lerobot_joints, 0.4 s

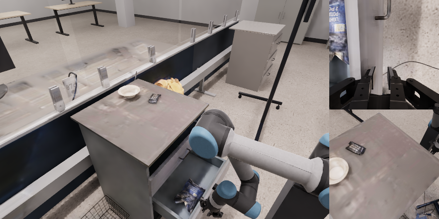R joints -172 -3 125 -226 -92 98, 347 174 443, 23 0 -97, -97 1 -23, 21. Camera 204 724 1511, 49 -65 -59, -81 -59 -2
{"j1.pos": -172.3, "j2.pos": -2.7, "j3.pos": 125.2, "j4.pos": -225.8, "j5.pos": -91.8, "j6.pos": 98.0, "grip.pos": 24}

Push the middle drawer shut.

{"j1.pos": -172.7, "j2.pos": -2.8, "j3.pos": 122.3, "j4.pos": -226.6, "j5.pos": -92.2, "j6.pos": 97.4, "grip.pos": 25}
